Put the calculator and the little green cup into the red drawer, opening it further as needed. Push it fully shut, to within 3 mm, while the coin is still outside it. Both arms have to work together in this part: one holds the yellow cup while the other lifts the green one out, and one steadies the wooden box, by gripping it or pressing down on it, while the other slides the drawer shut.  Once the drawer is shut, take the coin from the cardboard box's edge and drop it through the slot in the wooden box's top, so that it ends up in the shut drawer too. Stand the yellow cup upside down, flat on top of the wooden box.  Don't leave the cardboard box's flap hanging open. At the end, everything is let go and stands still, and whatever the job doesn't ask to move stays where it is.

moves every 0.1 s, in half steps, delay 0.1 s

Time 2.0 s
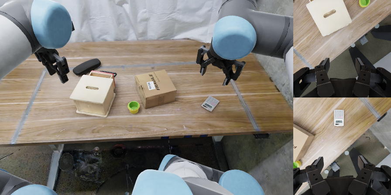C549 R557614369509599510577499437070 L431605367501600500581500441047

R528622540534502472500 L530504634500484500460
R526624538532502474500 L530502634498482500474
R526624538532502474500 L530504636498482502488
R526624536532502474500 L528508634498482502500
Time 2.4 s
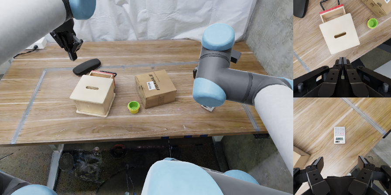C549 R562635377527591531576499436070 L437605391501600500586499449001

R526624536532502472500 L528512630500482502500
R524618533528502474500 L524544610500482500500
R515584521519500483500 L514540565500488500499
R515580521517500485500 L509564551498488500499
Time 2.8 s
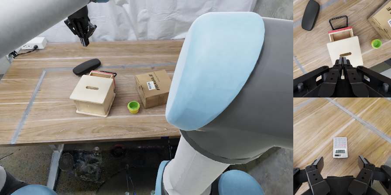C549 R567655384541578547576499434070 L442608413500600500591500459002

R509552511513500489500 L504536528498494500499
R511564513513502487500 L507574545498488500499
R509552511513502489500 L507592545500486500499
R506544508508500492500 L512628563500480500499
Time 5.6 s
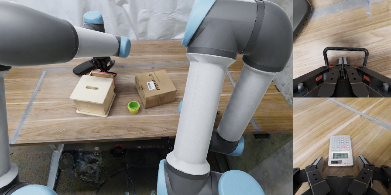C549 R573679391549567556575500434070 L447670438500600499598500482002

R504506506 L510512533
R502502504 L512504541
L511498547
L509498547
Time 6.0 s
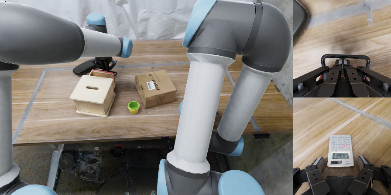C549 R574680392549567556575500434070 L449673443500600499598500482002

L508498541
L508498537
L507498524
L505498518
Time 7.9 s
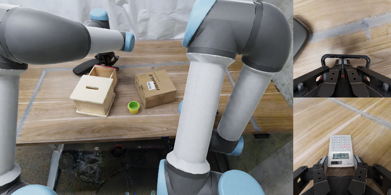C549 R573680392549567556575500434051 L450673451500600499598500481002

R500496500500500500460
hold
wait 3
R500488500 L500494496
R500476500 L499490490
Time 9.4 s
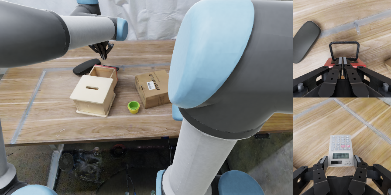C549 R557650396542579545579492439051 L448647445507599513597497476002

R402388526473488510490 L468446398553516477540
R400392528473488510490 L469468386553516479540
R390414530473488510490 L468490372553514481540
R382434531475490511490 L468492372555514481540
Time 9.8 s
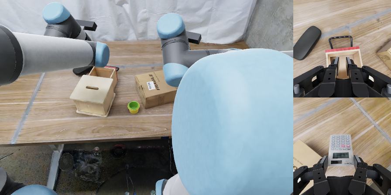C549 R539630401534588533584488447051 L443638427522588542593493465021

R368466534475488513490 L468498368555514483540
R360484538477488513490 L468498368557514483533
R353500539475488513490 L474498392545510489521
R354504537475488513490 L479498419535506490510
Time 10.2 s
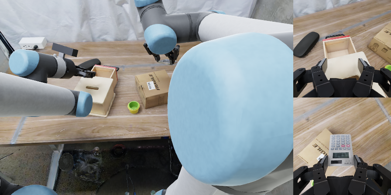C549 R516623407525594521588487455051 L437638404536566566589497455067

R354506537475488515490 L490498463516502497500
R354506537475486515490 L495502484506500498500
R351504539475486515490
R351504539475486515490
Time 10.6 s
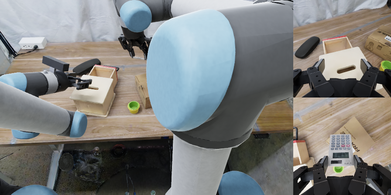C549 R490623414516598508593488464051 L436638396538558572588500453072

R354516537475486517490
R358526536475486517490
R364550534477486519490
R368566532477486519490
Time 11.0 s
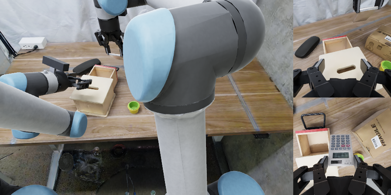C549 R465625420505600494596493474051 L436638396538558572588500453072

R396568526481488515490
R419556519485490511490
R459532510492496506490
R480518503
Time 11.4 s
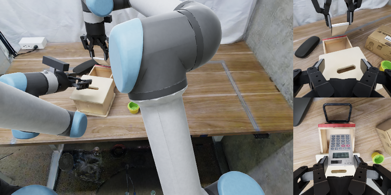C549 R447635425497599484598500481051 L436638396538558572588500453072

R496506500
R498506500
R498506500
R498504500
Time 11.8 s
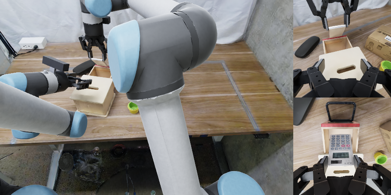C549 R446636425497598483598500481051 L436638396538558572588500453072

hold
hold
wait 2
R500516498502500500490
R500532496
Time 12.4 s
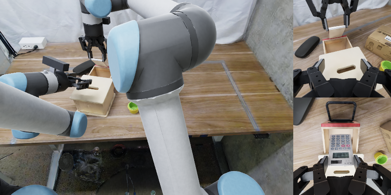C549 R446636425497598482598500481051 L436638396538558572588500453072

R500558498
R502570500502498498490
R502586502
R502588504
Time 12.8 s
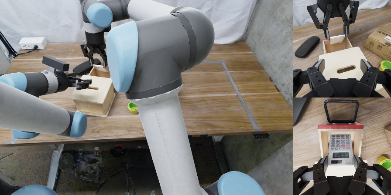C549 R446647425497599484598500481051 L436638396538558572588500453072

R502576504
R502564504
R504542502
R504530502
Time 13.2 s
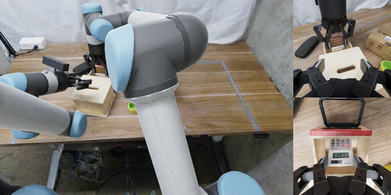C549 R445659425497599484598500482051 L436638396538558572588500453072

R504514500
R504508500
R504502502500502500514
R504502502500502500507
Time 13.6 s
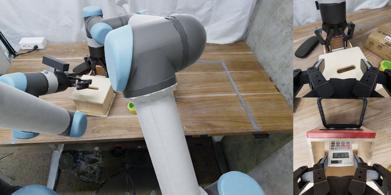C549 R446662425497599484598500482051 L436638396538558572588500453072

R502502502500500500507
hold
hold
hold
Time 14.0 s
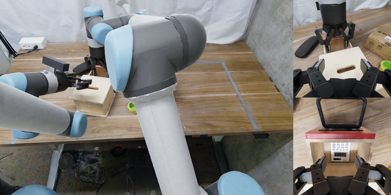C549 R446662426497599484598500482058 L436638396538558572588500453072

hold
R500484500 L525504489
R502470500 L551506481
R510440499502502500500 L596512464
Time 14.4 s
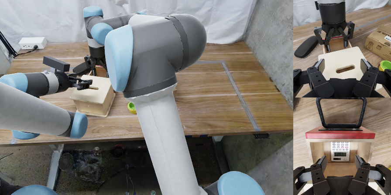C549 R446662425498599483598499482058 L438638395538558572588500453072

R516418499504506500500 L623514457
R551410493508514498500 L641518448
R579418485512522497500 L643518450
R608446466514526495506 L637522450
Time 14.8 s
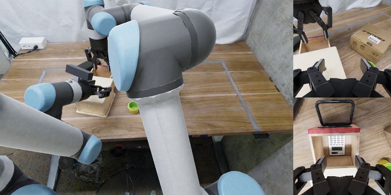C549 R451650424498599486597499477058 L459641388538558572588500453072

R611468454516528495506 L633526454
R616496441514526495506 L600556466
R614504435516526497500 L571582478
R593506445512520499500 L528602496
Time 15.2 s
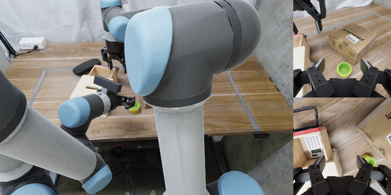C549 R471647416499600494592498461064 L481648380538557572588500453072

R571502458510516499500 L510600503
R533496482506508498500 L491580510
R515494491 L489562509
R500492502 L492530508
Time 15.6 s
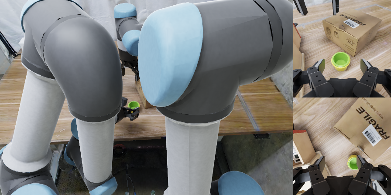C549 R482649409500600499588499453064 L482664380538558572588500453072

R500492500 L496516504
R500492500
R500494500
hold
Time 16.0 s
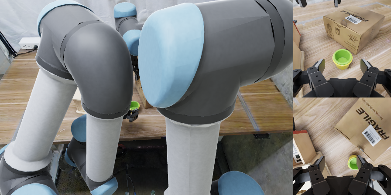C549 R482648409500600500588500453064 L482666381538558572588500453072

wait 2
R501506488 L504512506
R501510478 L505522510
R501520454 L511544521
R500526440 L514556527
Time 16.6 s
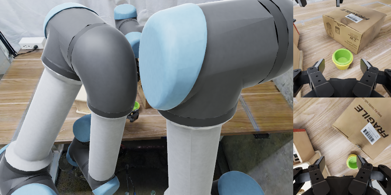C549 R483649407500600500588500453064 L482669382538558572588500453072

R500534432 L514556527
R502534438 L511544521
R505538450 L505526512
R507542456 L504516508
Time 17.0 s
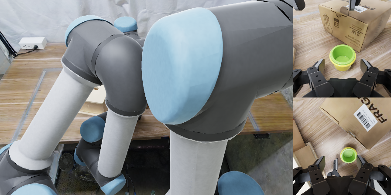C549 R483655396500600500588500453064 L485678386538558572588500453072

R510548469 L502506502
R512550473
R509542483
R509534486 L500502500
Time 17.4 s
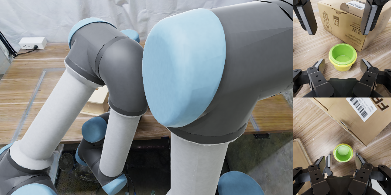C549 R485662390500600500588500453064 L485679387538558572588500453072

R504520494 L500502500500500500460
R502512496 L500502500500500500460
R500506500 L500500500500500500460
R500506500 L500500500500500500460
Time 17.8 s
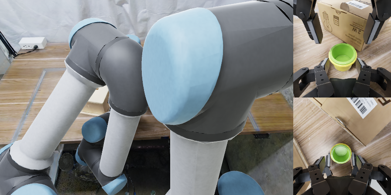C549 R486665389500600501588500453064 L485679387538558572588500453049

R500506500 L500500500500500500460
L500500500500500500460
L500500500500500500460
hold
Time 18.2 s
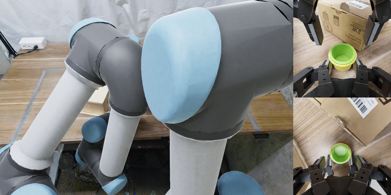C549 R486666388500600500588500453064 L485679387538558572588500453043

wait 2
R500510500
R500520502
R500532502
R500538502
R502530498
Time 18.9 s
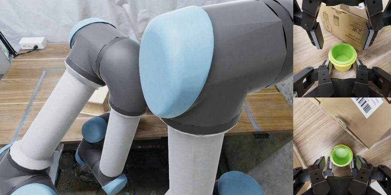C549 R486669389500600500588500453064 L485679387538558572588500453043

R502520498
R502508496
R502506498
hold
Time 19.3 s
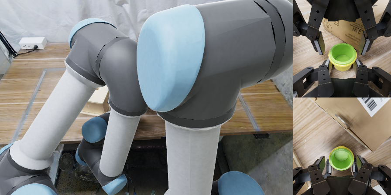C549 R486673389500600500588500453064 L485679387538558572588500453043

hold
hold
R500500498498500500477
R500500500500500500477
R500500500500500500478
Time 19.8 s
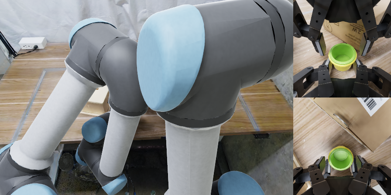C549 R486673389500600500588500453056 L485679387538558572588500453043

R500500502500500500492
R500500498498500500494
R500498498498500500494
R500498498500500500494
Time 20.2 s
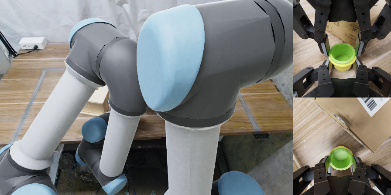C549 R486673389500600500588500453047 L485679387538558572588500453043

hold
R500494500
R500490498
R500476498
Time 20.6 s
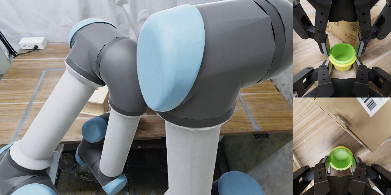C549 R486673389500600500588500453047 L485679387538558572588500453043

R500464500
R498446504500500502460
R498438508
R492430530
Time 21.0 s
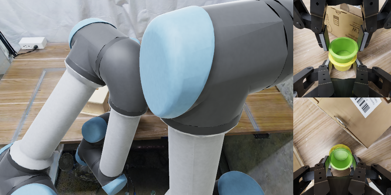C549 R486667389500600499588499453047 L485679387538558572588500453043

R489428549
R481430579502488500490
R479438591500478500490
R479454585500474500490
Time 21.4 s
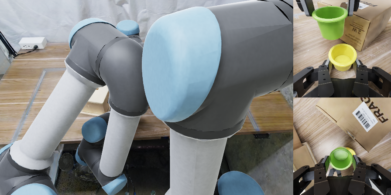C549 R484655398500600500590500456047 L485679387538558572588500453043

R484466567500480500490
R492482534500488500490
R497492516
hold
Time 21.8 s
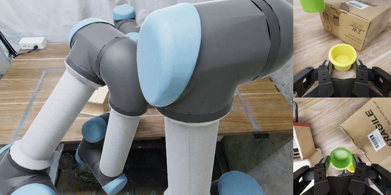C549 R481650409500600500594500467047 L485679387538558572588500453043

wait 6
L500492498
L498482496
L499472480488500507490
L500466466475500513490
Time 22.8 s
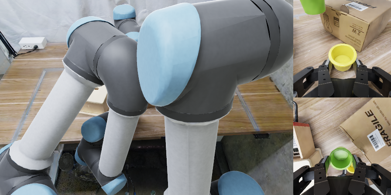C549 R481650409500600500594500467047 L485678387538558572588500453043

R491488512 L501468450459498520490
R491488512 L500478462467498514490
R485478519500498500490 L498482458463496518490
R489488509 L498488470473498512490
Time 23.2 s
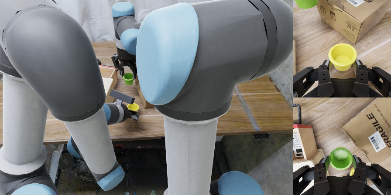C549 R480648411500600500594500467047 L484674379530576558589500454043

R470470528500494500490 L473474452465484512490
R457458542500492500490 L447470441463472510490
R427454556500488500490 L412458427461456508490
R413470549500488500490 L396460428466450506490
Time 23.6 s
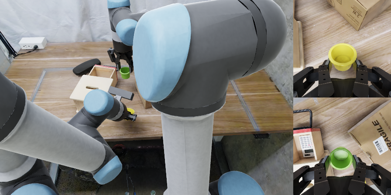C549 R475642417500600500595500470047 L478670370517589542594499465043

R395488542500486500490 L381468439466442500490
R392494538500486500490 L377476449462436496490
R396508530500488500490 L372490466459430490490
R405518522500490500490 L369498476455428487490
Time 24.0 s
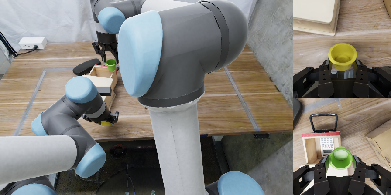C549 R458639425500600500598500478047 L457665359504597524600495501043

R433528510 L368508488451424485490
R456532501 L368510494449422485490
R480522495 L371514506453422481490
R488510495 L373512517459424478490
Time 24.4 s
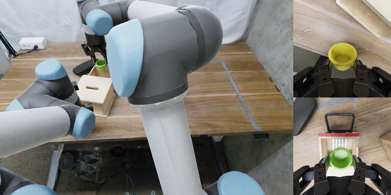C549 R447643428500600500598500481047 L433667357508600496587495548043

R496502496 L378512529466426472490
R496502496 L384510537466426470490
R496502498 L408518535473442474490
L432526526479458481490
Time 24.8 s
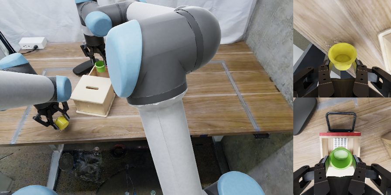C549 R447644427500600500598500481047 L412669362530594483556498583042

L467530512491480489490
L486526505494490496490
L500518500
L500514500
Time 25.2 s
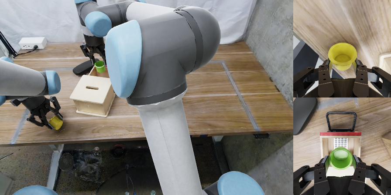C549 R446644427500600500598500481047 L405673364538591481544500590042

L500508500
L500504500
L500502500500500500524
L500502500500500500524
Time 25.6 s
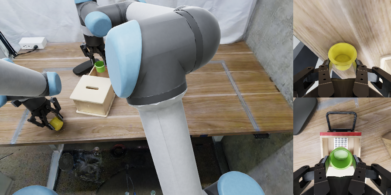C549 R446644427500600500598500481047 L405675364538591481544500590042

L500502500500500500524
L500502498500500498517
L500500498500500498505
hold
